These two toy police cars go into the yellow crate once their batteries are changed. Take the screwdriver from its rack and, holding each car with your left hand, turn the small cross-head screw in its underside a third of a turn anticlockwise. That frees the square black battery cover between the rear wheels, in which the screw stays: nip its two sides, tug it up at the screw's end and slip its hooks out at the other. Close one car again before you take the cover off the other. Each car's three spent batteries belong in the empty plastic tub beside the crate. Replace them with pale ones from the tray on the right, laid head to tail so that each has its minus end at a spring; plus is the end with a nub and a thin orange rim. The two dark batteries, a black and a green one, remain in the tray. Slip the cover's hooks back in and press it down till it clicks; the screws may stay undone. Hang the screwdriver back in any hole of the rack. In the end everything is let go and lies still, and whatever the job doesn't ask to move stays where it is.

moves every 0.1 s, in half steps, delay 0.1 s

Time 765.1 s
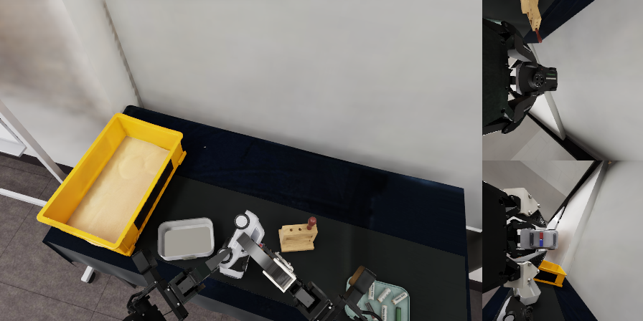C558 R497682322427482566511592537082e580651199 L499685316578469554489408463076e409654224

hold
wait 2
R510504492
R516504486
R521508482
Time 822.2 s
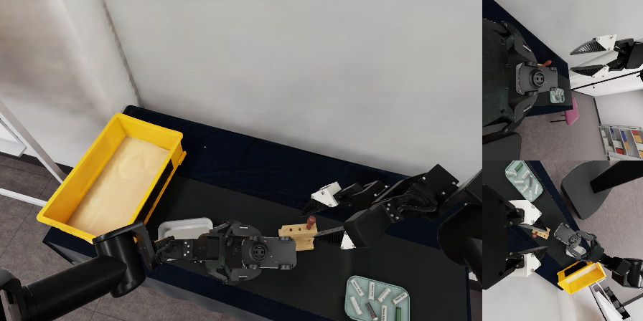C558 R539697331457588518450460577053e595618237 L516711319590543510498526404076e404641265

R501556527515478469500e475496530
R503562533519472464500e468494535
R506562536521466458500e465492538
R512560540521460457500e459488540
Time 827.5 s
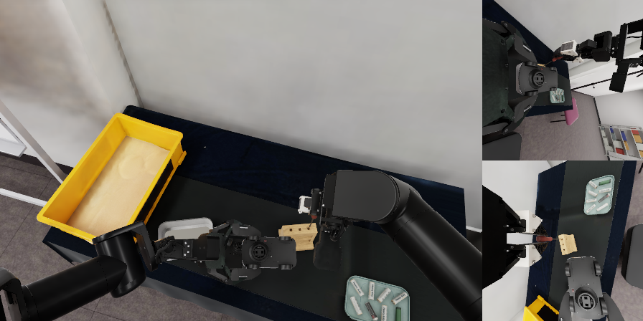C558 R549716350507593537402500518022e578612253 L516711319590543510498526404076e404641265

R500482506
R501492504
R499494504
R499494504
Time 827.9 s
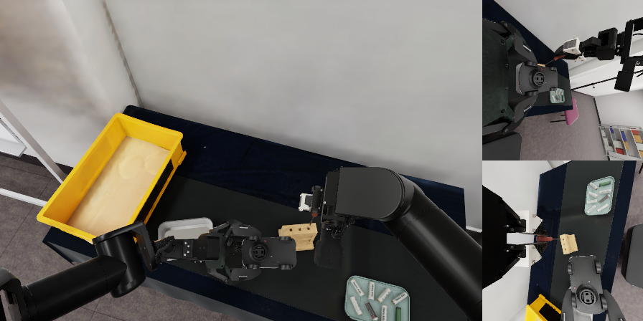C558 R549714351507593537402500518022e579611253 L516711319590543510498526404076e404641265

R499494504
R499494503
R499496503
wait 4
L500504500499498503490e500500500
L501510502499496509490e496496501
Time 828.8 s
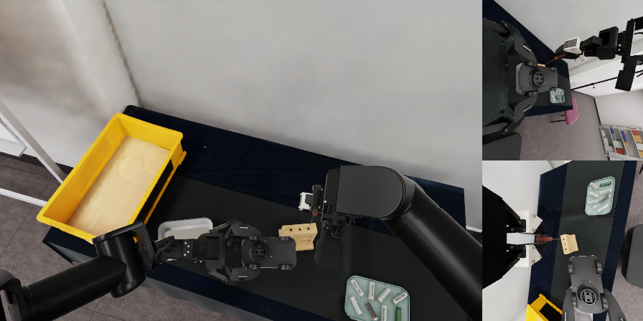C558 R549713351507592537402500518022e579611253 L515712319589543510498526404076e404641265

L499518504497496516490e494492506
L497522503497496522490e493490509
L492520503498494524490e491488510
L489518500501494525490e491486510
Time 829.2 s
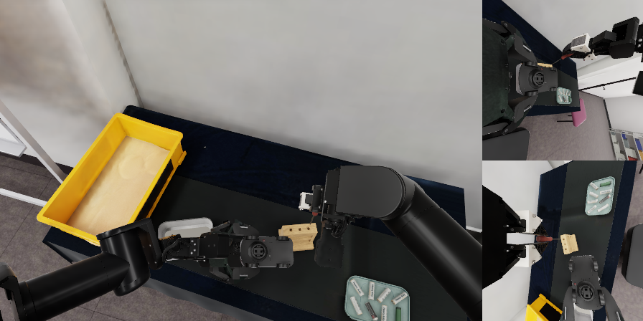C558 R549713351507593537402500518022e579611253 L514716320582555513499524403076e402639266

L487516498500496523490e491488510
L487508498500496519490e494490506
L489504498502498512490e495494504
L499500496e498498501
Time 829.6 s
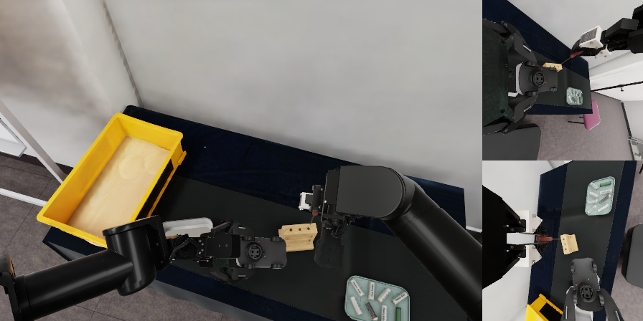C558 R549713351507593537402500518022e579611253 L511719321572567516500524403076e401637267

hold
hold
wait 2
R498498501503502501490e505502496
R493490505505504502490e512504492
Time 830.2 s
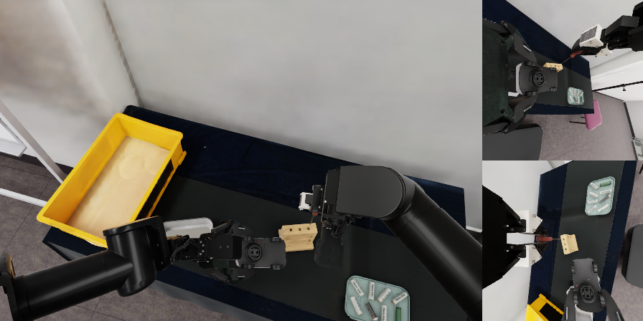C558 R549713351507592538402500518022e579611253 L511719321572568517499525403076e400637267

R489484504508506506490e522506484
R482474504513510508490e534508475
R478466497517516511490e544508467
R473460484515518514490e547510460
